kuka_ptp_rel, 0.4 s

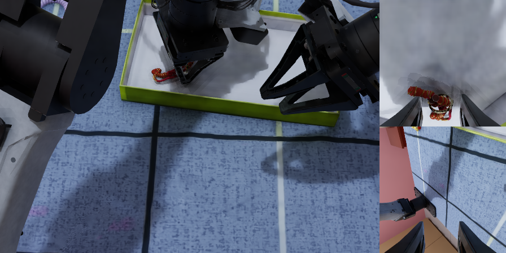R joints 4 101 74 -77 -51 -10, 262 -80 142, -21 77 -61, 1 -62 -79, 35. L joints -29 137 115 -74 -5 40, 391 33 21, -5 13 -99, -93 -36 0, 39. Camera -122 4 695, 52 2 -85, 4 -100 0

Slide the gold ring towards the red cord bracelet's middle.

R: GRIP(35.4)
L: PTP_REL {A1 0.00, A2 0.00, A3 0.00, A4 0.12, A5 -0.02, A6 0.00}
L: GRIP(30.4)
